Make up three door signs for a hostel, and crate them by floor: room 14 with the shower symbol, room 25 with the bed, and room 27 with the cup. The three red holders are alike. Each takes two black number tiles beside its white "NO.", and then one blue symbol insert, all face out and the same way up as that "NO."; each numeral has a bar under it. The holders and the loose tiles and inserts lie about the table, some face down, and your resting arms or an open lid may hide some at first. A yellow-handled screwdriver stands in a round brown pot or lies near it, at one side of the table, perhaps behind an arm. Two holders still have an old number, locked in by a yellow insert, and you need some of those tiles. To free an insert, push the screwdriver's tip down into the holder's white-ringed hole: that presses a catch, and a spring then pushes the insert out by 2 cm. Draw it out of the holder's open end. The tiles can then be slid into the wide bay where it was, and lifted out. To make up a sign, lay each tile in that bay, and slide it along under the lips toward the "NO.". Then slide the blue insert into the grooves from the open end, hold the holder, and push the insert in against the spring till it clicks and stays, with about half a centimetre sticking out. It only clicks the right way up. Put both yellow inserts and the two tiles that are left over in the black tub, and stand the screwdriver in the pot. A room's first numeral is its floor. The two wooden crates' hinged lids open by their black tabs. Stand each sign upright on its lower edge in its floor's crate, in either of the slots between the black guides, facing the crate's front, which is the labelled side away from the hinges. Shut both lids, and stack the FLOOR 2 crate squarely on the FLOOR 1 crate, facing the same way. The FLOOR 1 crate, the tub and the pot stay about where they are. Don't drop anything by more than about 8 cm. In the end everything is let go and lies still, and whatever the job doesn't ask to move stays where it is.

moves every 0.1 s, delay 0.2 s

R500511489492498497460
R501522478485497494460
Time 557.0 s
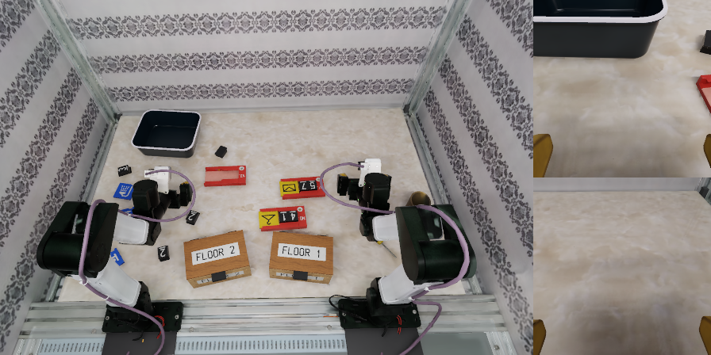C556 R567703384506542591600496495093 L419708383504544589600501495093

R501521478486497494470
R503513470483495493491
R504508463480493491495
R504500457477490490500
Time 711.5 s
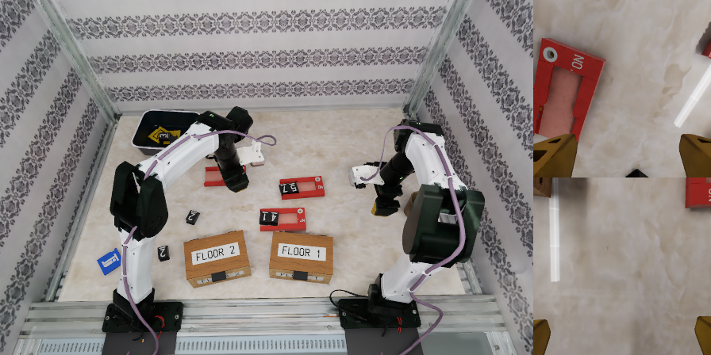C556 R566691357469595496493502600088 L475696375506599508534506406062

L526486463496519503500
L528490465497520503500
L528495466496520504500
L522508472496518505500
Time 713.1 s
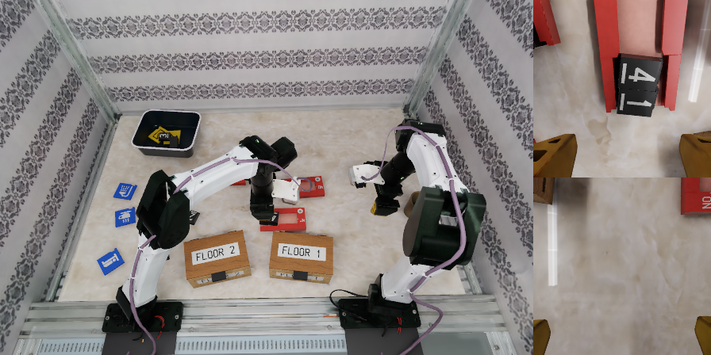C556 R566690357468595497493501600088 L494703358502600501497501400062

L497504492498502502500
L497503492498502502500
L497502492498502502500
L497502492498502502500
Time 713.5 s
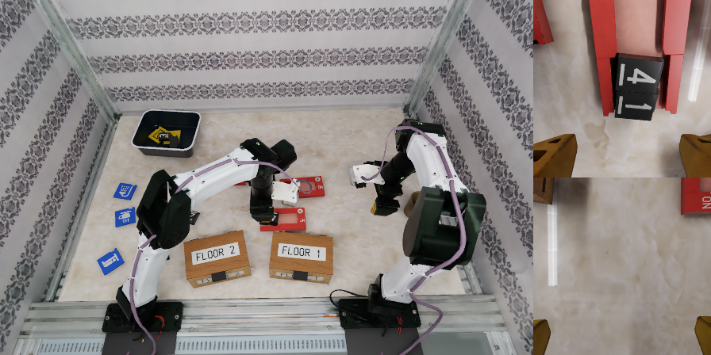C556 R566690357468595497493501600088 L493705357501600501497501400062

L497502492498502502500
L497501494
L497499496
L497498497
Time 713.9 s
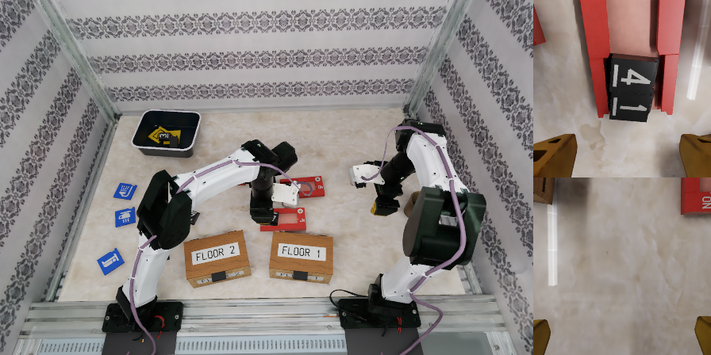C556 R566690357468595497493501600088 L493706356500600500496500400062

L497498498
L498498498
L498497498
L498498498
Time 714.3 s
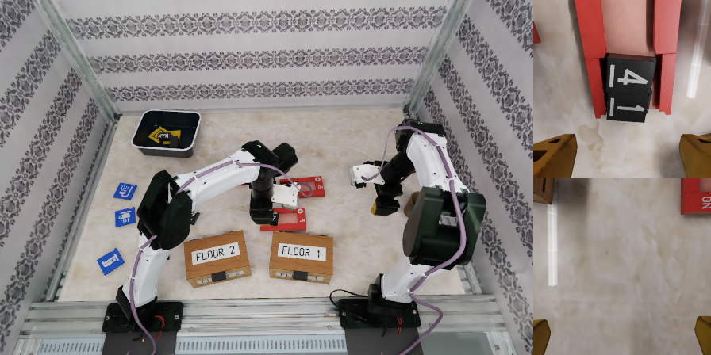C556 R566690357468595497493501600088 L493706356500600500495500400062

L499498499
L499498500
L500497500
L500497500
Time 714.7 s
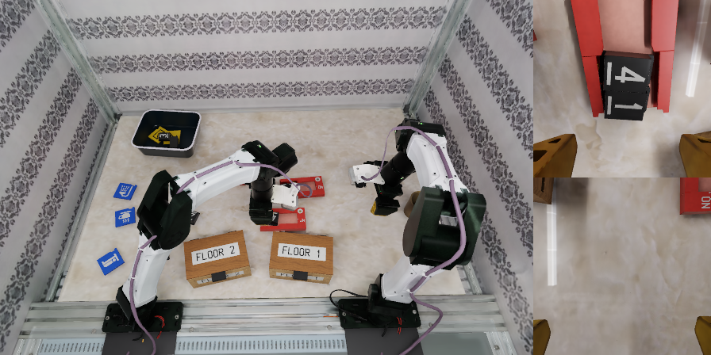C556 R566690357468595497493500600088 L493706355499600499495499400062

L500497501
L501498501
L501498501
L501498501
L501498501
L501498501
L501498501
L501498501
L501498501
L501498501
L500498501
L500498501
L501498501
L501498501
L500498501
L500498501
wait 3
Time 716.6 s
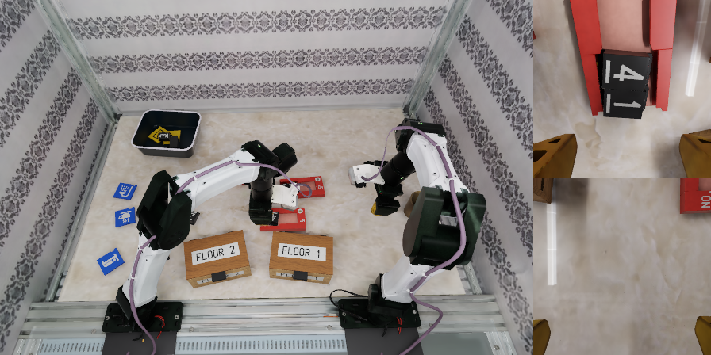C556 R566690357468595497493500600088 L492705355499600499495499400062

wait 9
L503506502501503499500
L506511504502506498500
L506518503502507499500
L504521501501506500500
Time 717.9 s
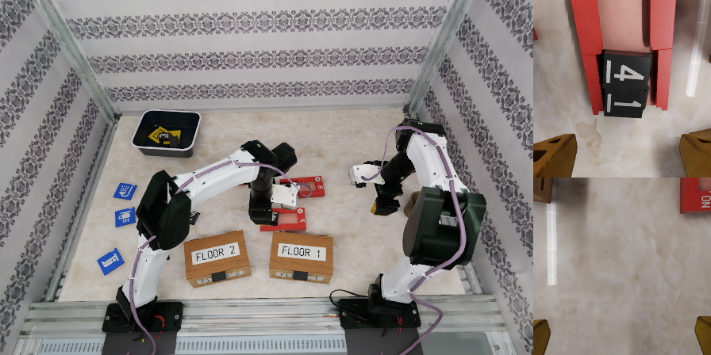C556 R566690357468595497493500600088 L493706356500600500493500400062

L503522500501504500500
L503521499500503501500
L503517499
L503516499
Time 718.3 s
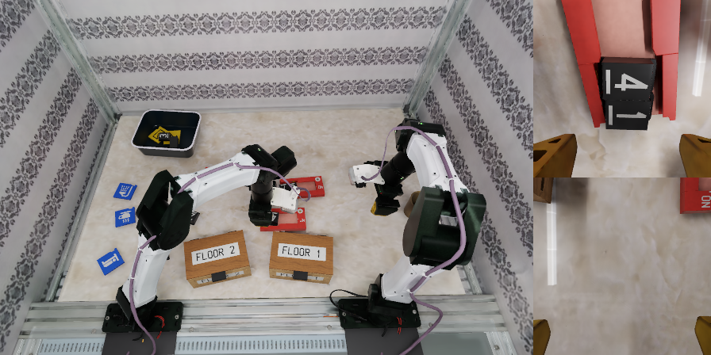C556 R566690357468595497493500600088 L493710356501600500489500401062

L501518497
L499520496499501503500
L499520496498501503500
L501517497
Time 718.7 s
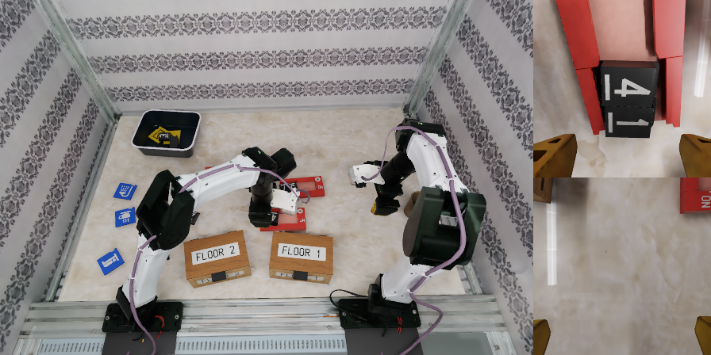C556 R566690357468595497493500600088 L493711356501600500489501401062

L501517497
L500516496498501502500
L500516496498501502500
L500516496498501502500
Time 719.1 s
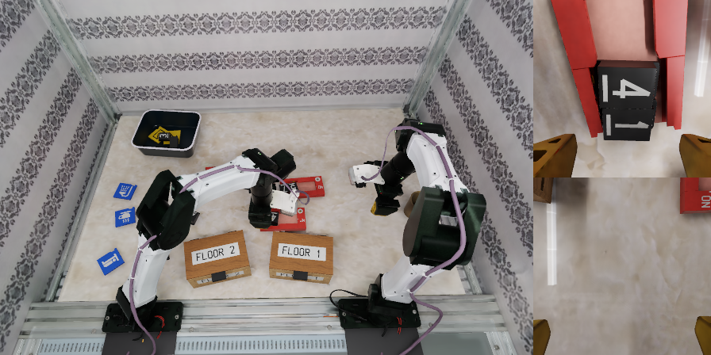C556 R566690357468595497493500600088 L493712356501600501489501401062

L501513497
L501511498
L500509498
L499505499
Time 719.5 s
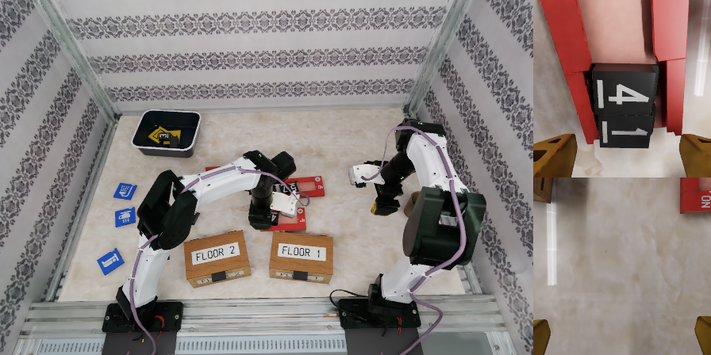C556 R566690357468595497493500600088 L493714355500600500488500401062

hold
hold
hold
L500499500500500501465
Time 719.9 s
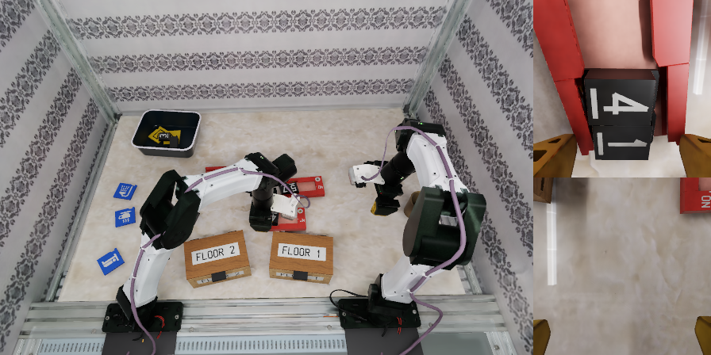C556 R566690357468595497493500600088 L493716355499600499488499401062

L500499500500500501465
L500500500500500501481
L500499500500500500494
L500499500500500500494
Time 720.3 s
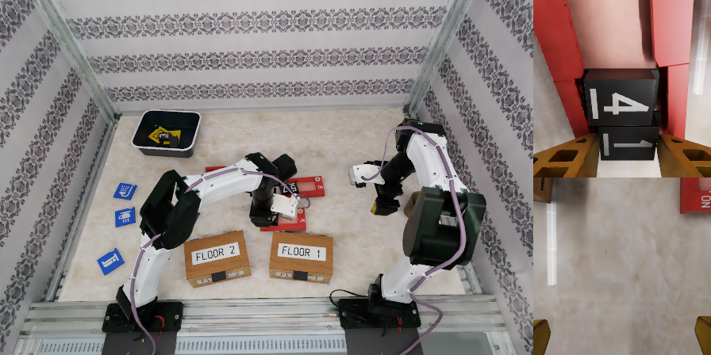C556 R566690357468595497493500600088 L493716355499600499488499401033

L500499499500500500494
L500499500500498500504
L500499500500495500500
L499499501500491500500
L498499502500487500500
L498499502500487500500
L499499502500487499500
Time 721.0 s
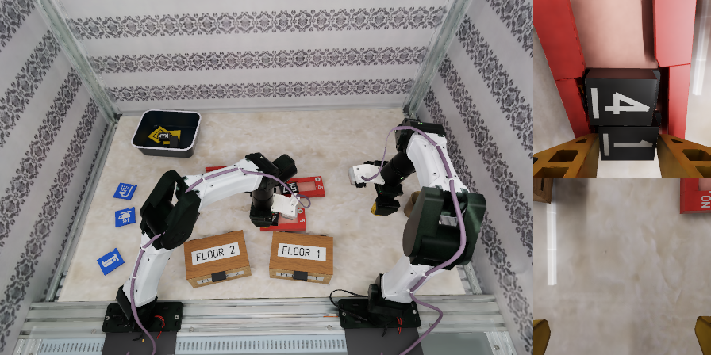C556 R566690357468595497493500600088 L493716355499600499491499400033

L499499502500490499500
L499499502500492499500
L499496502500494499500
L499492502500495499500
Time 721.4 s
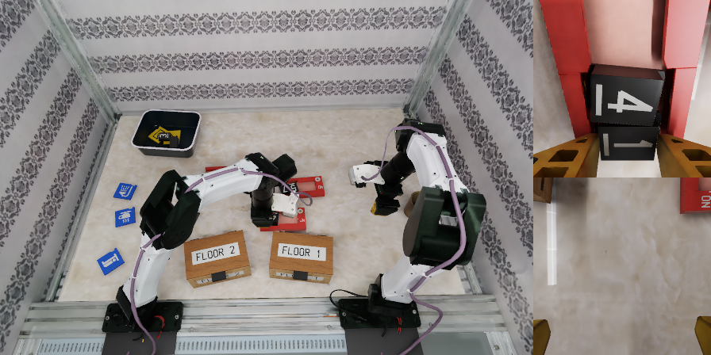C556 R566690357468595497493500600088 L492716355499600499498499400033

L499492503500496500500
L499492503501496500500
L499492503501496499500
L499493503501496499500
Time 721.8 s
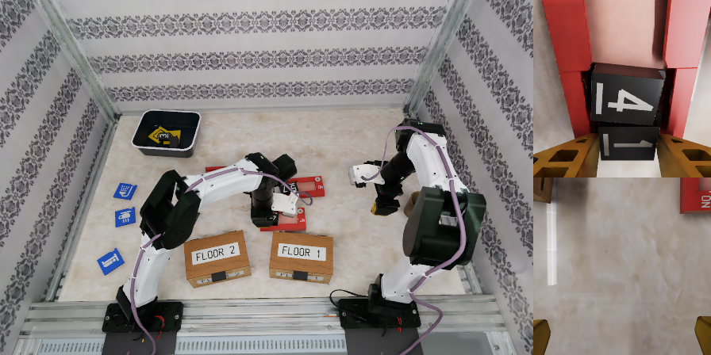C556 R566690357468595497493500600088 L492716355498600499499499400033

L499493502500497499500
L499493502500497499500
L499494502500497499500
L500494503
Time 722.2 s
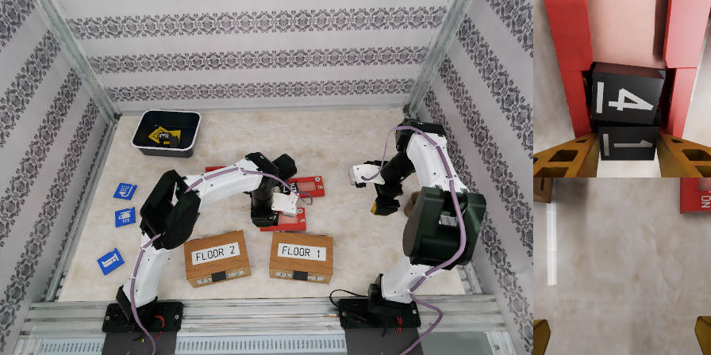C556 R566690357468595497493500600088 L492716354498600499500499400033

L501494503
L501495502
L500497501
L500498500
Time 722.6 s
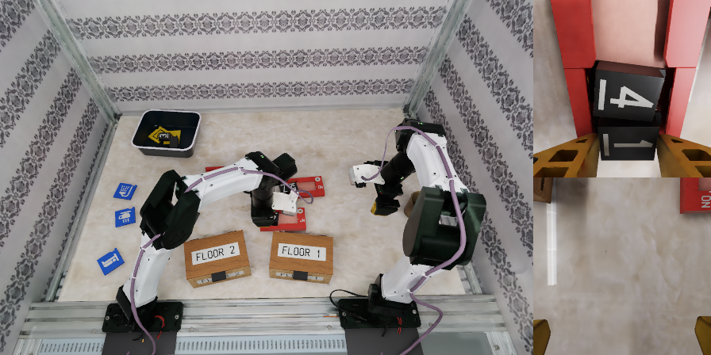C556 R566690357468595497493500600088 L492715355498600499501499400033

L500498501
L500498500
L500498501
L500498501
L500498500
L500498500
L500498500
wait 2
L500501501
L500504500
L500504500
L500504500
L500504500
L500504499500500498500
L500504499
L500503499
L502500500
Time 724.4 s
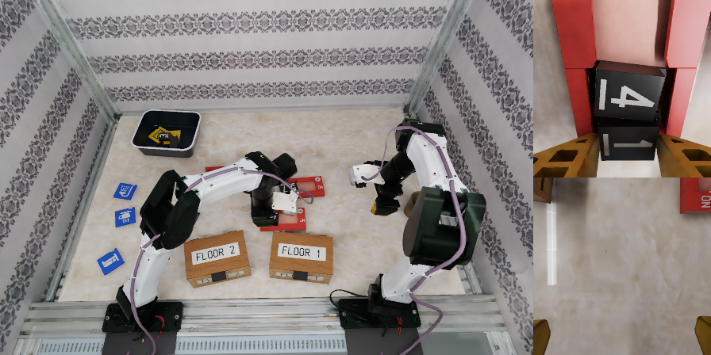C556 R566690357468595498493500600088 L492716354498600499502499400033

L503499500
L502496499
L501493498
L500494498
